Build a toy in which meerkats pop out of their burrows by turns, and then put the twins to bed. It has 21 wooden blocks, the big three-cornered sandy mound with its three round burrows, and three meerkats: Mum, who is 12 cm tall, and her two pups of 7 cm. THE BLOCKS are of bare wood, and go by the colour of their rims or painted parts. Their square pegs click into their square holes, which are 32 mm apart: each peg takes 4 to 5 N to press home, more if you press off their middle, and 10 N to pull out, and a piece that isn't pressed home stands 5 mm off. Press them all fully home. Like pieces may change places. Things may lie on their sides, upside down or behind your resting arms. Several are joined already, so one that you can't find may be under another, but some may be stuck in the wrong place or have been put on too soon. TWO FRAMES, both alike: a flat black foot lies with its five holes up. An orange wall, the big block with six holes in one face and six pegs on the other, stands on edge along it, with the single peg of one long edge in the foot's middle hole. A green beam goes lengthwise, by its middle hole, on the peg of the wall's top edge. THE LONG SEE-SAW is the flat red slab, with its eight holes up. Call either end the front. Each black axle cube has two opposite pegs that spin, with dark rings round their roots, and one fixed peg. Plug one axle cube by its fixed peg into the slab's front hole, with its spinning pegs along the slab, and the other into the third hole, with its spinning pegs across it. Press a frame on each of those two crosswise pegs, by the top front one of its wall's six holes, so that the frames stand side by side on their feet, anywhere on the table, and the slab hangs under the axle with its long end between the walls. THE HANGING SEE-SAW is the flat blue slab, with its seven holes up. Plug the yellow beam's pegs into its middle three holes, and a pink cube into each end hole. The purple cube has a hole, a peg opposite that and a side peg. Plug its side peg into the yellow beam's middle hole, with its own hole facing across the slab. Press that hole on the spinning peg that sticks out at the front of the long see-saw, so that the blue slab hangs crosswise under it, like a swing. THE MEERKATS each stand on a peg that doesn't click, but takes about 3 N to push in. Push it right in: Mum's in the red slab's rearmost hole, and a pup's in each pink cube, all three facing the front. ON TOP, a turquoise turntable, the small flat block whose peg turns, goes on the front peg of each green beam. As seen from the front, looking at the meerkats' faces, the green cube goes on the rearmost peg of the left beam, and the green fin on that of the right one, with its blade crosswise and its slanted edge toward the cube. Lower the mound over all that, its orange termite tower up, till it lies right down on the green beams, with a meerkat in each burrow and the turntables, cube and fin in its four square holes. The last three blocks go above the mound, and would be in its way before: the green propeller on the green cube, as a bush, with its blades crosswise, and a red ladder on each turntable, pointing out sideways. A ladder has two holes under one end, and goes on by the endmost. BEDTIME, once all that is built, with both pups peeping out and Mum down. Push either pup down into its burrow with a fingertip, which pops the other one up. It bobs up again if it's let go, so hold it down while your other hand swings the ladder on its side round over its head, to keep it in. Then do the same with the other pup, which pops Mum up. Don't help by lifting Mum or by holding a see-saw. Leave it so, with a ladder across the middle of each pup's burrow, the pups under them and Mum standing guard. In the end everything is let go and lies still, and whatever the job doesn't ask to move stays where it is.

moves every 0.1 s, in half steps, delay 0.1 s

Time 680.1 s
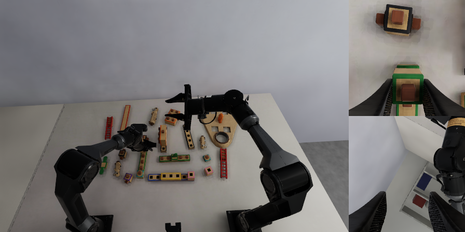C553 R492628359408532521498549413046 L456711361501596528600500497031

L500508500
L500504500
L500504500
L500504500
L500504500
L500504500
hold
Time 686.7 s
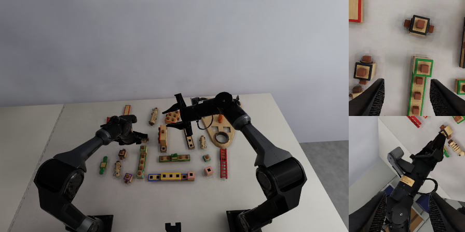C553 R490642357414549515528569434046 L449692360501597525600498505050

R494550495520480480500 L452426505513486495500
R495552496521478478500 L453426501513486495500
R495552494522476476500 L450424498512484497500
R496546495520478480500 L456432496512486497500
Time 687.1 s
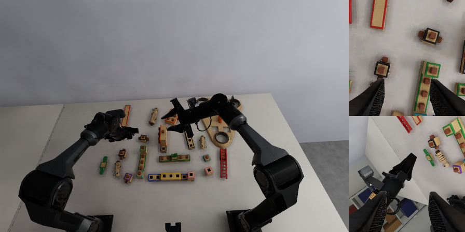C553 R490649356418556512543573447046 L439680360501595531599494515050

R496548495524474478500 L459438495512488497500
R496552495526472477500 L460442494512488497500
R496556495530468475500 L474458496507492497500
R498556496530466475500 L488474499506496499500
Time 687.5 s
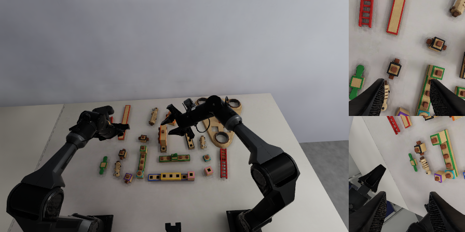C553 R490656354424564508557573464046 L432671358500593536597492522050

R499558494529464474500 L498484503
R501558496529462474500 L501488506
R501556496529462474500 L501490506
R501552496530462475500 L501490506
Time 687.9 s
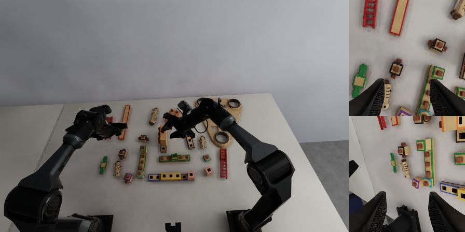C553 R490663353430571506570570484046 L431670357500593537597491523050

R502550497529462477500 L501490506
R502548497528460475500 L501490506
R504550498528460475500 L499492504
R505550496526458477500 L500496503
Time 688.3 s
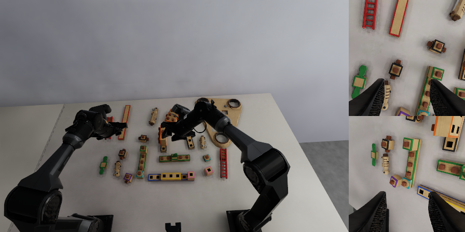C553 R491670351438578503578561510046 L431669358500593537597491523050

R504546498526458477500
R504546498525458476500
R504546498525458476500
R506544499524458478500
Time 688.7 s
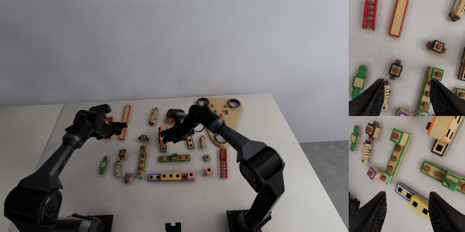C553 R492678350448586501579547538046 L431669358500593538597491523050

R504540501524456478500
R506540502522456479500
R506540502522456479500
R506538502522456479500
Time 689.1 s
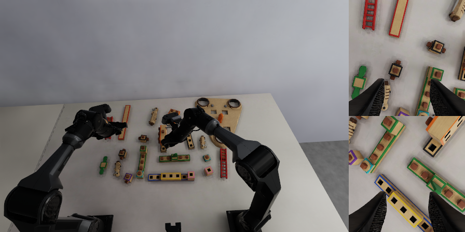C553 R494683350458591500572534561046 L431669358500593538597491523050

R506536502521456478500
R506538502521456478500
R506536502521454478500
R506534502518454478500
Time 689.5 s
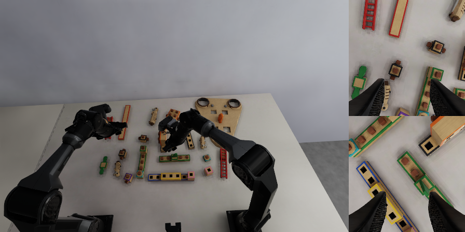C553 R495688349467594501558519579046 L431669358500593538597491523050

R505534504518454478500
R506534505518454478500
R506532505518454478500
R505530506518454478500
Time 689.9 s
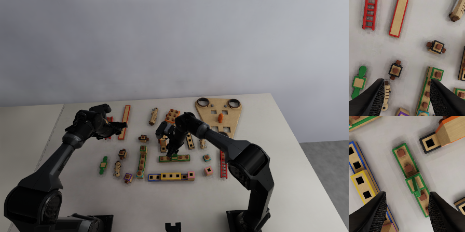C553 R497692349476597503538507592046 L431669358500593538597491523050

R504530505516454477500
R504530505515452479500
R505530506514454478500
R505530506512454479500
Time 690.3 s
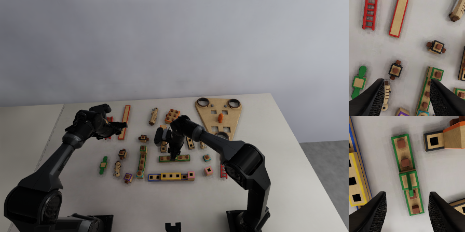C553 R498696350485599505514497599046 L431669358500593538597491523050

R503530507507468483500
R499528504504480488500
R499526504500490490500
R496522505500494493500
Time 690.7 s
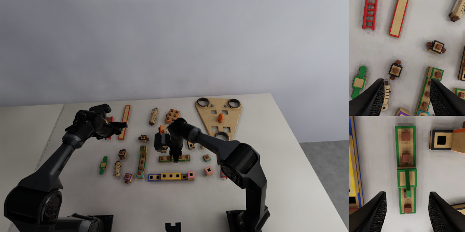C553 R499700350492600506498494600046 L431669358500593538597491523050

R496522505500494493500
R496522505500494493500
R496518505502494494500
R496512505501496496500
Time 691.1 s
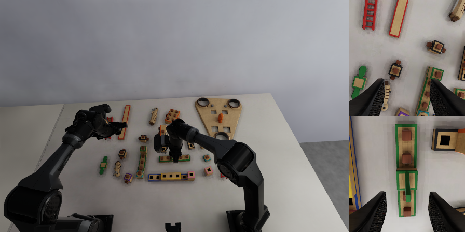C553 R499703350494600505497495600046 L431669358500593538597491523050

R495506504
R495506504
R498506503
R498506503
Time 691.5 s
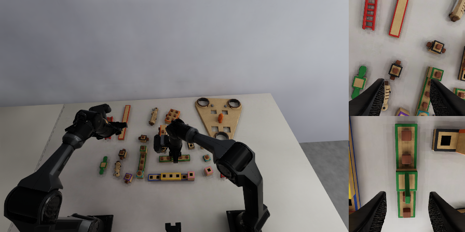C553 R499703351495600505496495600046 L431669358500593538597491523050

R498506503
R498506503
R496506502
R498506503
R498504503
R498502503
R498502503
R499504502
R499504502
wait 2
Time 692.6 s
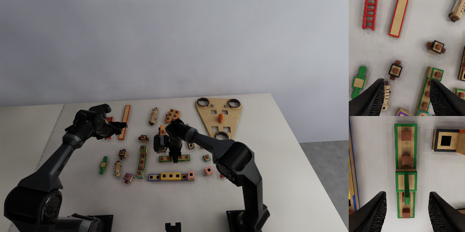C553 R499704351495600505496495600046 L431668358500593538597491523050

hold
hold
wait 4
R497508500498500499500
R497518500498500496500
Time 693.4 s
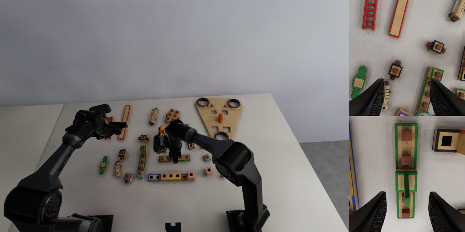C553 R499704351496600505495495600046 L431668358500593538597491523050

R498532499495500494500
R501542498493500493500
R502530497494502495500
R501528498
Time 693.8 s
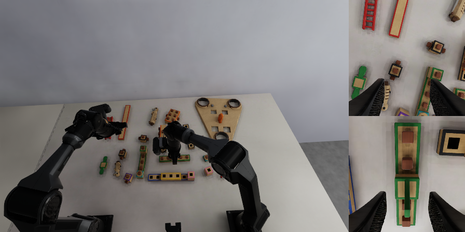C553 R498709351499600502494498600046 L431668358500593538597491523050

R500524500
R500526500
R500522500
R500522500
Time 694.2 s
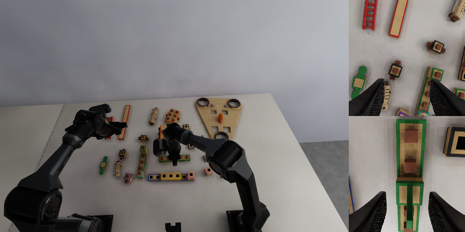C553 R499713350501600500494500600046 L431668358500593538597491523050

R502520501
R502522501
R502518501
R500518500
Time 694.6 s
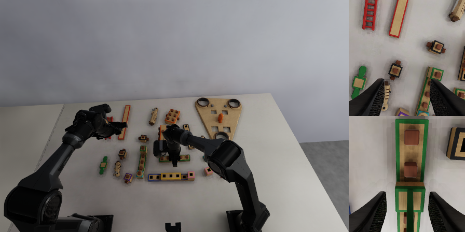C553 R499715350501600500494500600046 L431668358500593538597491523050

R502518501
R502514501
R502510501
R503506500
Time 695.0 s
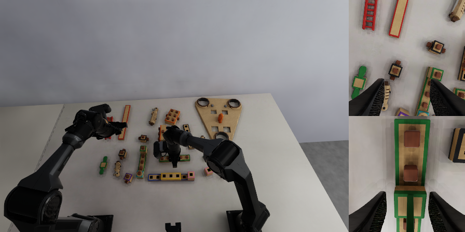C553 R499718350501600500494500600046 L431668358500593538597491523050

R503506500
R503504500
hold
hold
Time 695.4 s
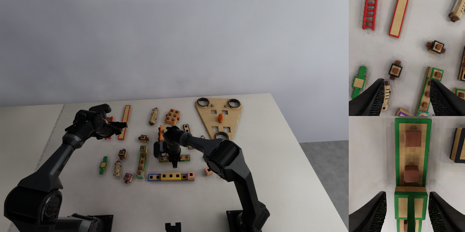C553 R499718350501600500494500600046 L431668358500593538597491523050

R500502503
R501500506
R501500506
R499500504
R499500504
R499500504
R499498504
R499498504
R499498504
R499498504
R499498504
R499498504
R499498504
hold
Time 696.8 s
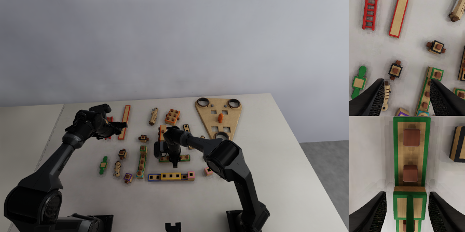C553 R499718350500600500494500600046 L431668358500593538597491523050

hold
hold
hold
R500500500500500500460
R500500500500500500460
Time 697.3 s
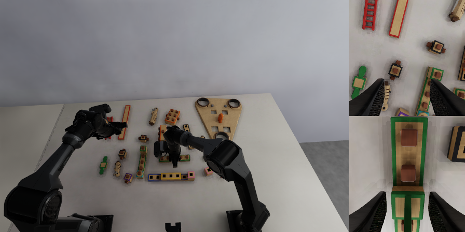C553 R499718351500600501494499600046 L431668358500593538597491523050

R500500500500500500470
R500500500500500500471
R500500500500500500471
R500500500500500500471
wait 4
R500494500 L513490495505498494500
R500486500 L526482491510494490500
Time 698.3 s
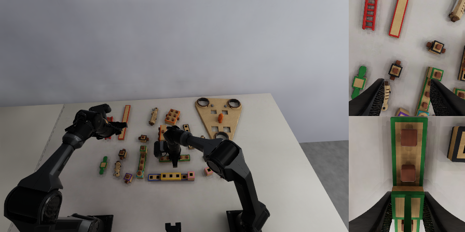C553 R499718351500600501494499600031 L431668358500592538597491523050

R500470500 L546470484517488480500
R501456498 L559468476519484474500
R502446497 L567466469519482467500
R502438497 L566466466518482464500
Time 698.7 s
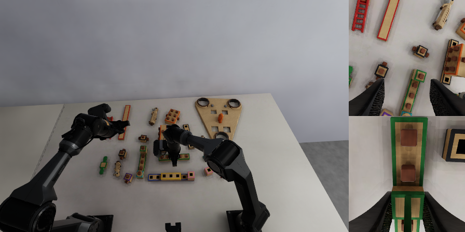C553 R498715352500600501495499600031 L438662356506587548594479527050

R499432494506498505490 L564466462516484460500
R494426491512494511490 L564466459515484459500
R493416485519492518490 L558468460512486462500
R492412480524488522490 L552472461510488463500
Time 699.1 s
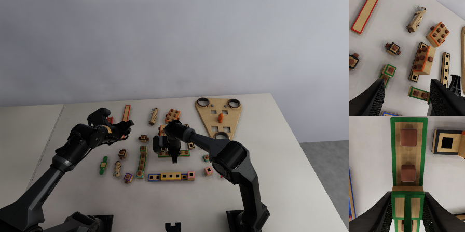C553 R498705352497600505495495600031 L449655350519578559584456531050

R488426482522488521490 L538480468507492470500
R489422487525488523490 L536482467505494469500
R494416488530488524490 L538480464505494466500
R497430490526490519490 L532484469503494472500
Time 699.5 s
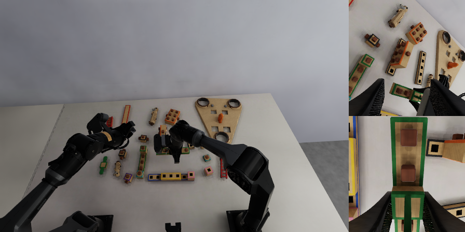C553 R498695349486598514492485598031 L454650346528571565575442532050

R502428501530494519490 L533482465501494468500
R507424510535496523490 L535478458501494464500
R514420522543500526490 L538474451500496458500
R517418532545504527490 L537472448500496456500
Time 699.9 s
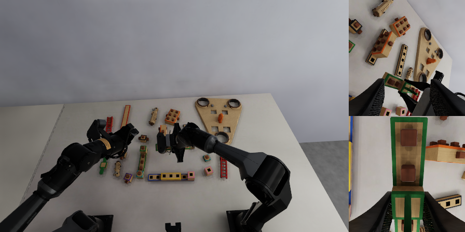C553 R499683349474591531491466594031 L461645339539562568559426532050

R520420537545506527490 L535474448498498454500
R522422541545508527490 L533474447495500455500
R523420536545506530490 L527476448494500457500
R521418532544504532490 L525478449493502458500
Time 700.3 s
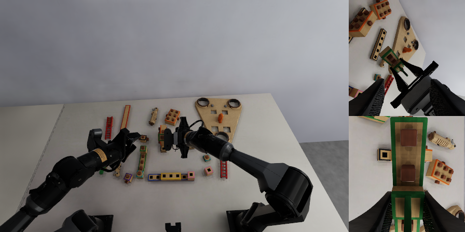C553 R503672355464577552501444583031 L466639330553549569538413532050

R518414520543500533490 L519484457491502464500
R516412509542496535490 L515488466493502473500
R510412493542490535490 L510498480494502484500
R507412480540486536490 L507504490496500492500
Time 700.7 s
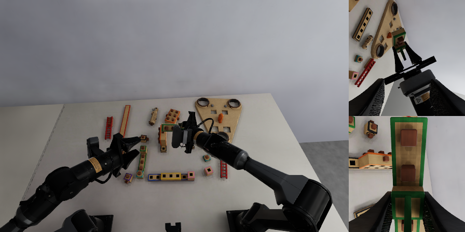C553 R506661358453557567512428569031 L469634323562539568520408535050

R501416461538480537490 L504510498
R497420449536478536490 L503510500
R495430432531472532490 L502510501
R493438421529468531490 L502510501
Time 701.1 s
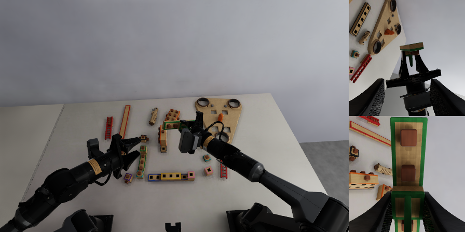C553 R507651355440536571519420557031 L470634323563538568517408536050

R493456441519476521490 L502510501
R482466436516470519490 L502510501
R475472425513466519490 L502510501
R477478436511472515490 L502510501
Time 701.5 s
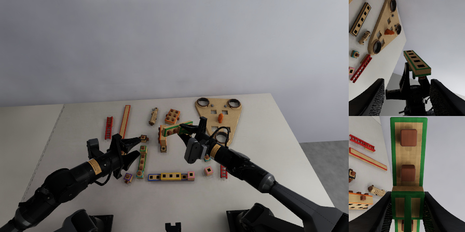C553 R506645346427519565522416550031 L470634323563538568517408536050

R467480432512468514490 L500510500
R460480429512462514490 L500506500
R466484441512470511490 L500504500
R452484446515466511490
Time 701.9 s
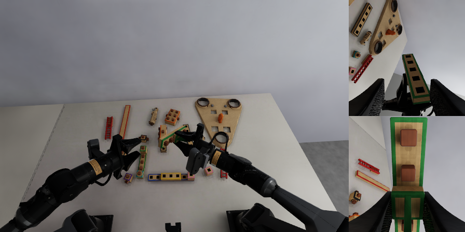C553 R500642335414509551519414548031 L469635323563539568517408536050

R442488454515468511490
R446490461512472511490
R451486469513476512490
R455482477515480513490
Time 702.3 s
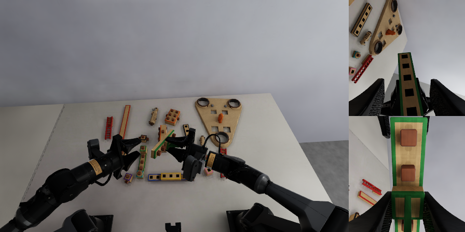C553 R492642329407503537515412544031 L469635323563539568518408536050

R455480480515482513490
R461480482512484514490
R471482486509488511490
R475482487507490510490
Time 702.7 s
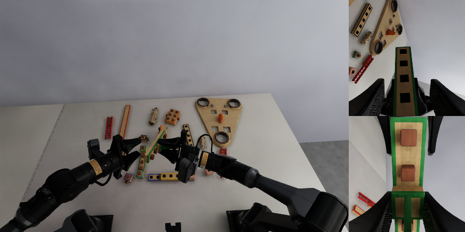C553 R486641327404498529515410540031 L469635323563539568518408536050

R478482489507492510490
R478484489507492510490
R480484490509494511490
R481484489509494511490
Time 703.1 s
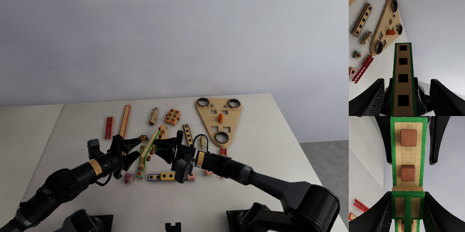C553 R482641326403494525516409538031 L469635323563539568518408536050

R485484489506494509490
R491484491504496508490
R495486494503496507490
R496488495501498506490
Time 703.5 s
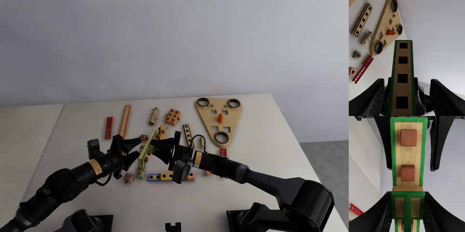C553 R480640326403491523517408535031 L469635323563539568518408536050

R496488495
R499488494
R499488494
R499488494
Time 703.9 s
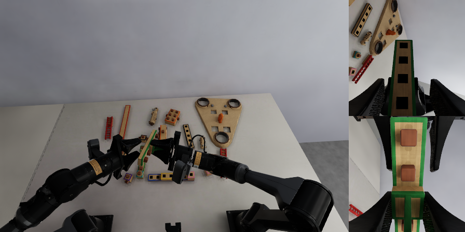C553 R480640326403490523518408535031 L469635323563539568518408536050

R499488494
R499488494
R499488494
R499490494
R498490496
R500492497
R500494497
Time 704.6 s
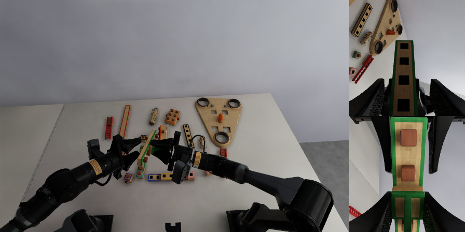C553 R480640325403489522518408535031 L469635323563539568518408536050

R501496498
R501496498
R501496498
R500496497
R500496497
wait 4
L505508506
L511516513498498499500
L519518521
L523516526
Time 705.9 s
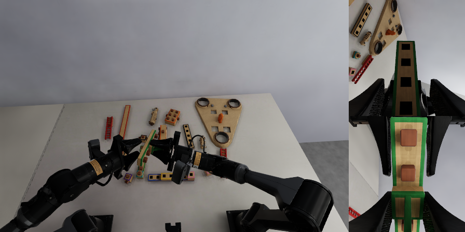C553 R480639325403489522519408535031 L470636323563538568518408536050

L523516526
L516510519
L513508517
L513508517
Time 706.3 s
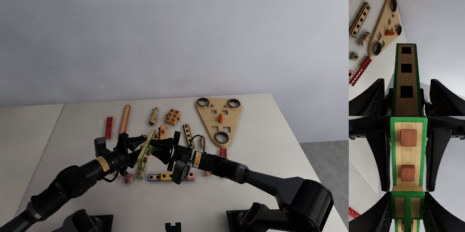C553 R480639325403489522519408535031 L473638326563538568517408536050

L513508517
L513508517
L513508517
L514508515
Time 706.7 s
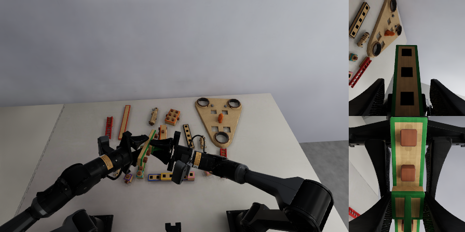C553 R480639325403489522519408535031 L475639328563538568518408535050

L509506511
L506502509
L503502507
L503502507
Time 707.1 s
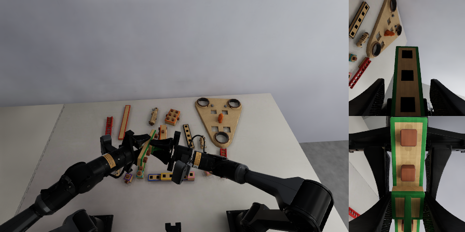C553 R480639325403488522519408535031 L476640329563538568517408536050

L502502504
L502502504
L502502504
L501502506
L501502506
L502502504
L502500504
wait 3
L502502504
L503504507500498500500
L501502506
hold
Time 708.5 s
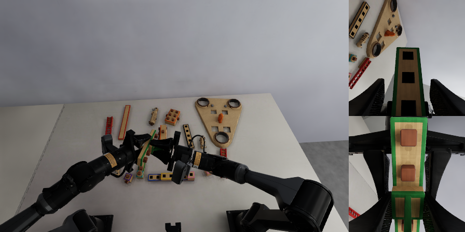C553 R480639325403488522519408535031 L476640330563538568517408536050

hold
hold
L502500501500500500460
L502502501500500500460
